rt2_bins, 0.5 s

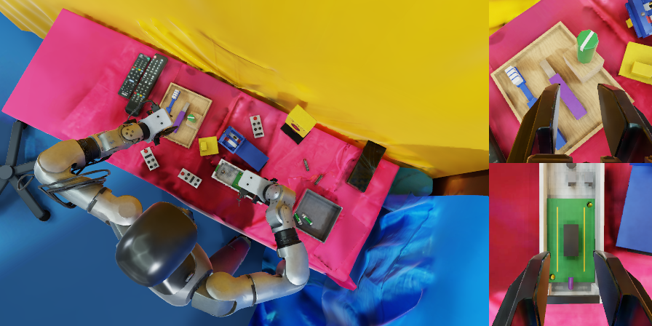R 259 -50 71, -9 47 -88, 99 16 -2, 32. L 257 256 112, 67 -20 -71, -42 -90 -14, 29. Camera 184 -74 1131, 11 8 -99, 62 -78 0

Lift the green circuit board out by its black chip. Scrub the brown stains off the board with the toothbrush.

0 128 128 128 128 128 128 157 119 144 115 118 130 173 169
